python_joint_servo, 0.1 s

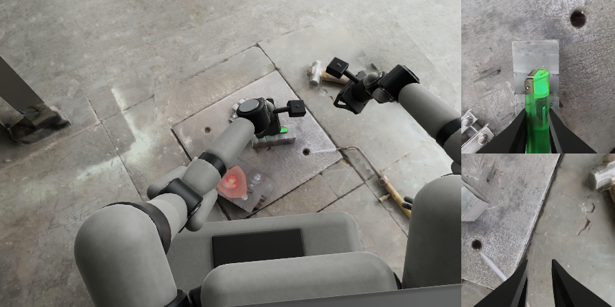R joints -28 47 -37 -82 16 37 -39, 504 -284 136, 27 28 -92, 73 -68 0, 21. L joints -16 -5 -40 -68 -47 34 -62, 465 -95 69, 1 -34 -94, -100 -3 0, 18. Camera 28 69 985, 38 -4 -92, -10 -100 0
right.servo_j([-0.495, 0.819, -0.648, -1.438, 0.278, 0.651, -0.687])
right.gripper.move(0.021)
left.servo_j([-0.271, -0.081, -0.700, -1.180, -0.817, 0.600, -1.088])
left.gripper.move(0.018)

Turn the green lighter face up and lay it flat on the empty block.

right.gripper.move(0.022)
left.servo_j([-0.268, -0.095, -0.687, -1.150, -0.822, 0.579, -1.076])
left.gripper.move(0.006)
